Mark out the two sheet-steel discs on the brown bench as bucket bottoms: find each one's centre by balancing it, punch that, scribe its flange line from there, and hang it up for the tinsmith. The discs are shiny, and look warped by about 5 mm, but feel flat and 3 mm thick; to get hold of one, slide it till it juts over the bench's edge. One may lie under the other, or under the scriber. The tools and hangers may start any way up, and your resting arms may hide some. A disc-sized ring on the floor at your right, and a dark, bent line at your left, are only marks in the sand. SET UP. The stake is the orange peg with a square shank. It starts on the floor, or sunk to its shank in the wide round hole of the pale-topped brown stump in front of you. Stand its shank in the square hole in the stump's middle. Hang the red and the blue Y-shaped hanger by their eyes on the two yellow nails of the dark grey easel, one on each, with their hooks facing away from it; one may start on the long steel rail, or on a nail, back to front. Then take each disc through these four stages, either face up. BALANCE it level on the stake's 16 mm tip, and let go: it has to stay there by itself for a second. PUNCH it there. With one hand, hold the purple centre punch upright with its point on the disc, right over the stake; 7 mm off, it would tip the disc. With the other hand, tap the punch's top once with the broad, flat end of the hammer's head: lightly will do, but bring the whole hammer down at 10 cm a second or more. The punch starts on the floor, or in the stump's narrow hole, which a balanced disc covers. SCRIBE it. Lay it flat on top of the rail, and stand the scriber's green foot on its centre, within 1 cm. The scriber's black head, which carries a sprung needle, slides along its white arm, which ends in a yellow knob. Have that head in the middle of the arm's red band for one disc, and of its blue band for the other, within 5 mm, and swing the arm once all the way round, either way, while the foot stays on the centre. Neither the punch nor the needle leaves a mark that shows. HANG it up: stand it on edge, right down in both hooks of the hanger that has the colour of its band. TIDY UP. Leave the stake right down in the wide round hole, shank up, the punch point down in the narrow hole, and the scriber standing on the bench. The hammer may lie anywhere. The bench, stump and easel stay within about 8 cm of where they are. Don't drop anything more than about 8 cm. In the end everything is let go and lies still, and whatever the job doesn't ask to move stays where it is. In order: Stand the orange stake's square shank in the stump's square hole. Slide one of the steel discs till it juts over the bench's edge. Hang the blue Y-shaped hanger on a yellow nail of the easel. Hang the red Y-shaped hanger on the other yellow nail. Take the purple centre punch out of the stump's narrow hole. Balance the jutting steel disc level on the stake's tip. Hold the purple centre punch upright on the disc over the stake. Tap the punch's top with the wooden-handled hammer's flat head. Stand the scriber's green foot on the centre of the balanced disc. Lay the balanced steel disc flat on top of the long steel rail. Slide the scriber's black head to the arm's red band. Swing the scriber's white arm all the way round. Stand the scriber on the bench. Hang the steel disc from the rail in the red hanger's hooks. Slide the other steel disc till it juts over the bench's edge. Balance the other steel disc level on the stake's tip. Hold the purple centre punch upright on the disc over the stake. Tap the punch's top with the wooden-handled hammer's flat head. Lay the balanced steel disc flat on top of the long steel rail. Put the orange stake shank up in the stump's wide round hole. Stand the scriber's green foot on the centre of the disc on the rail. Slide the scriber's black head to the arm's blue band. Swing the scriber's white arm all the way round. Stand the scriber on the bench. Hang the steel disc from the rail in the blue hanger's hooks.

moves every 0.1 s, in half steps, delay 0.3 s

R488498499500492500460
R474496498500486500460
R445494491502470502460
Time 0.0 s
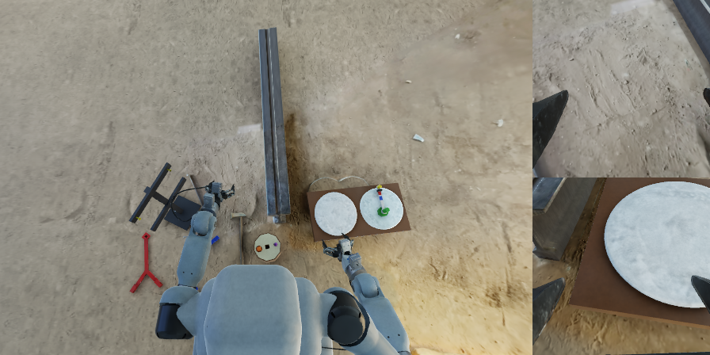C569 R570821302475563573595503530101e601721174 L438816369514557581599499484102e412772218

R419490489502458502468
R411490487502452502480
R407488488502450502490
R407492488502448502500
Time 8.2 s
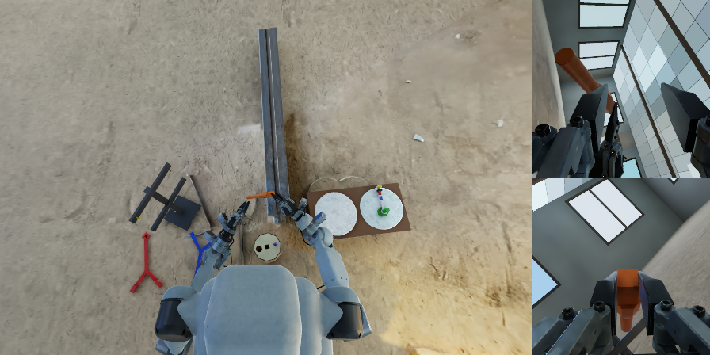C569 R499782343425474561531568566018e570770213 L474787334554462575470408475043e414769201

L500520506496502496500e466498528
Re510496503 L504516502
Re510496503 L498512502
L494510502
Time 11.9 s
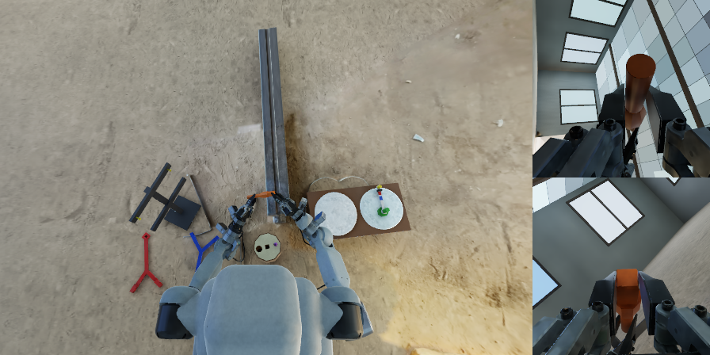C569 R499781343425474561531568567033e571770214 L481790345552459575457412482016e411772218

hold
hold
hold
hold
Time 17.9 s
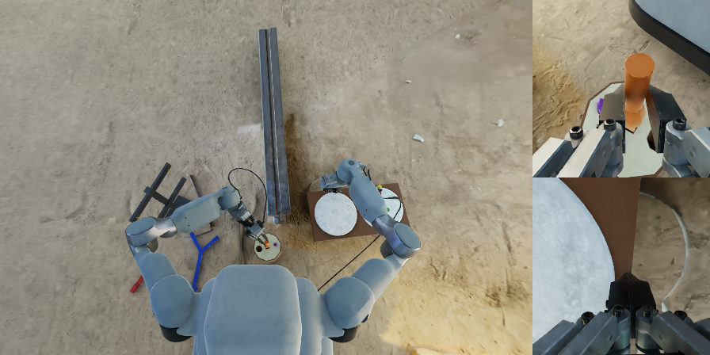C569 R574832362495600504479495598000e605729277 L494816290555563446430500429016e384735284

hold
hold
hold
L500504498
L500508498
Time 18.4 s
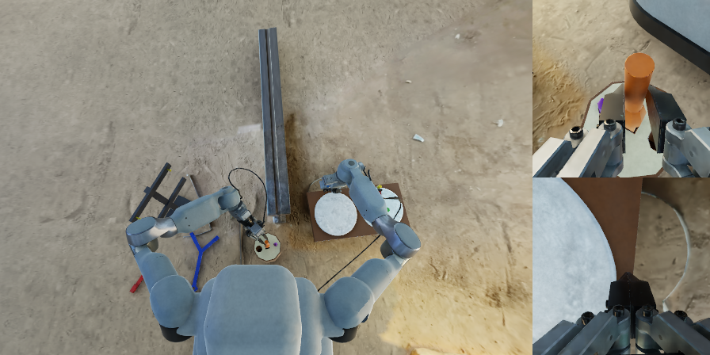C569 R575832362495600504479495598000e605729277 L495816290555563446430500429016e384735284

L498512496500502502490
L498514496
L500512496
L498510496e503492510
L498508496e503490512
L496508500
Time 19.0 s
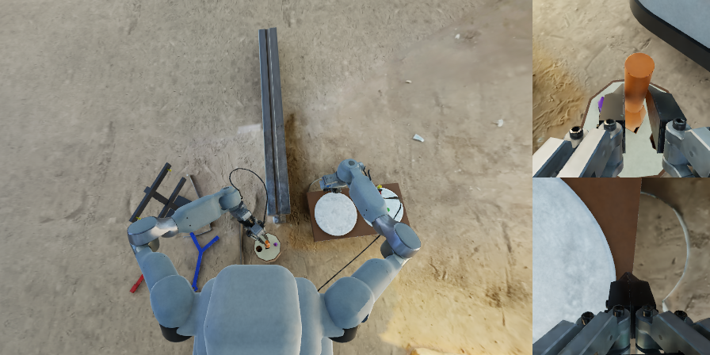C569 R575832362495600504479495598000e605729277 L495818290555564446430500429016e385735284

L498506504
L500506502
L500510500
L500516498
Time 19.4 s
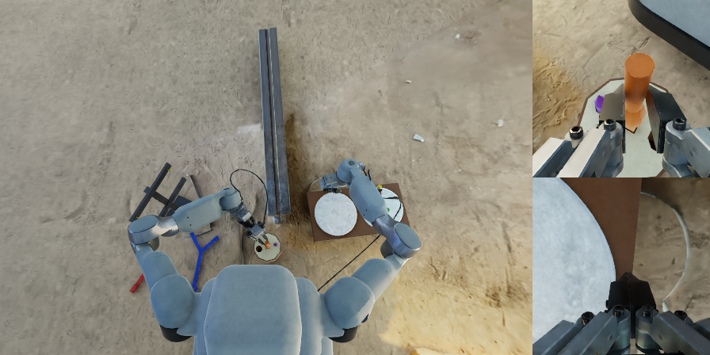C569 R574832362495600504479495598000e605729277 L494820289554564445429499429016e385734285

L498514498
L498514500
L498514500
L498514500e504496508
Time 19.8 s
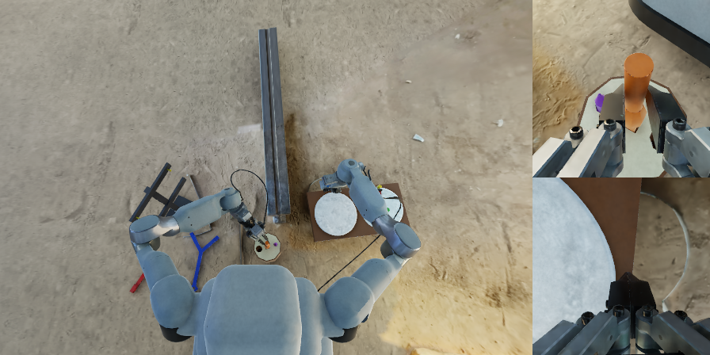C569 R574832362495600504479495598000e605729277 L495821290555563445429500429016e386735285

L498514500e504496508
L498514500
L500512500
L498514500
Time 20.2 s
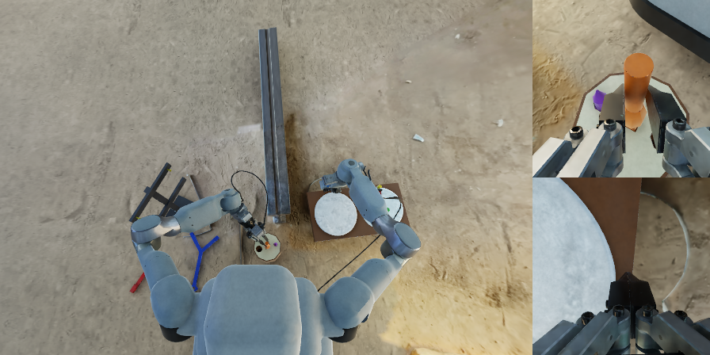C569 R574832362495600504479495598000e605729277 L494824289555563445429500429016e387735286

L498516500
L498514500
L498514500
L498516500
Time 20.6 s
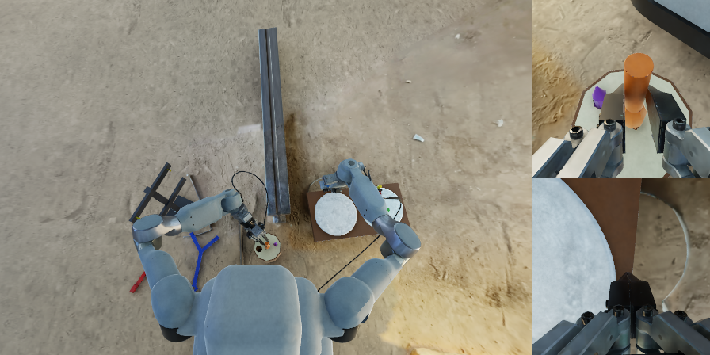C569 R574832362495600504479495598000e605729277 L495826290555563445429500429016e388736286

L498514500
L500500500
L500500500500500500490
L498500500
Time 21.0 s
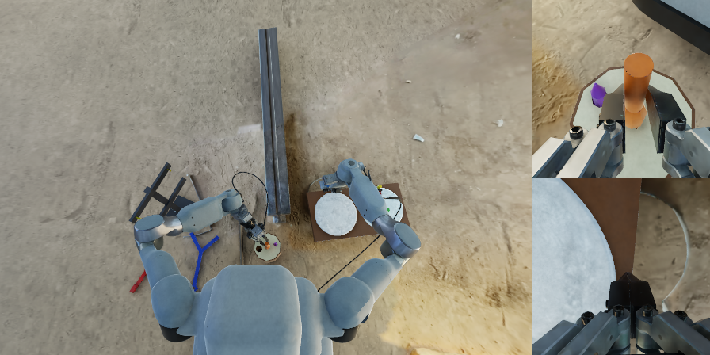C569 R574832362495600504479495598000e605729277 L495828289555563445429500430016e388736286

hold
hold
hold
R504502502
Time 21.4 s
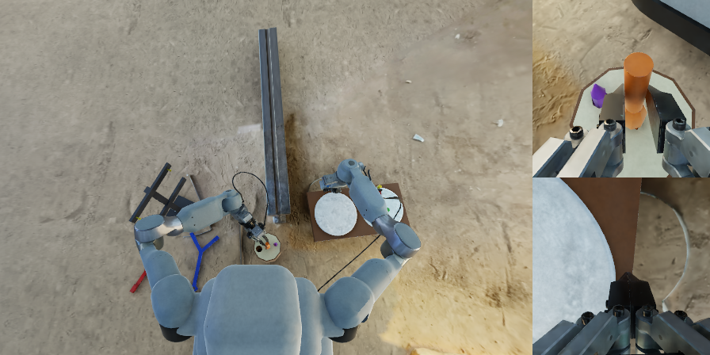C569 R574832362495600504479495598000e605729277 L495828289555563445429500430016e388736286

R508506502
R508510502
R504510500
R500512498
R500512498
R500514498
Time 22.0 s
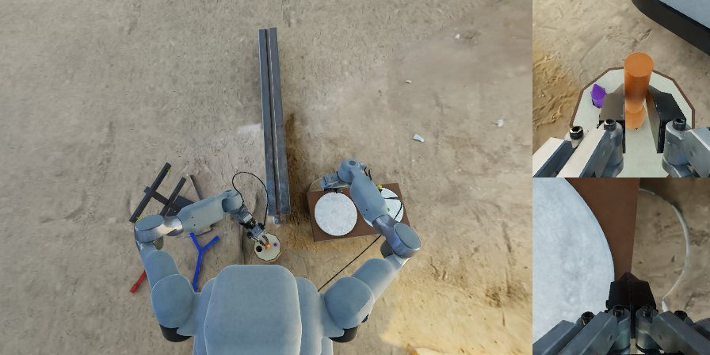C569 R576833363495600504479495598000e605729277 L495828289555563445429500430016e388736286

R500512498
R502512496
R502512496
R502514498
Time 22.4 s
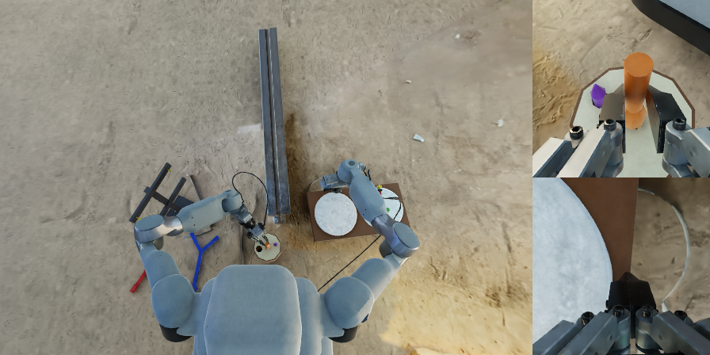C569 R575834363494600504479495598000e604729277 L495828289555563445429500430016e388736286

R500500500
hold
hold
hold
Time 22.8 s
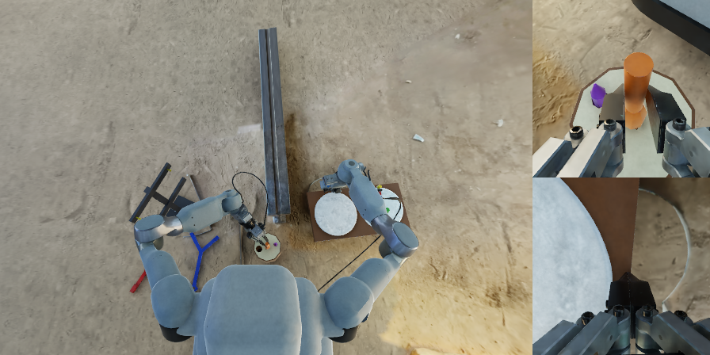C569 R575835363494600504479495598000e604729277 L495828289555563445429500430016e388736286

R501500490
R503502482
R504506472
R506512466
R504512462
R505514456
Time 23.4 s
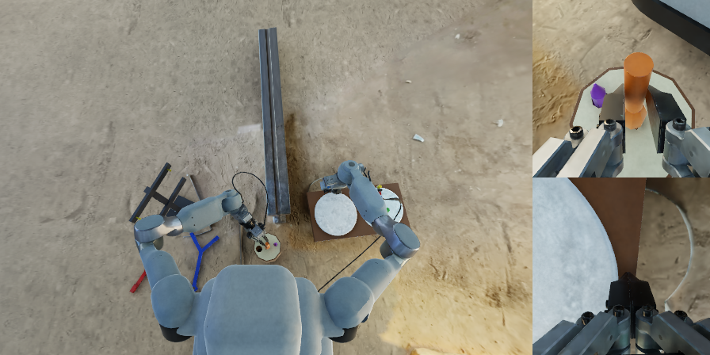C569 R576835360495600504479495598000e606729275 L495828289555563445429500430016e388736286

R507514451
R509518447
R507516449
R507518451
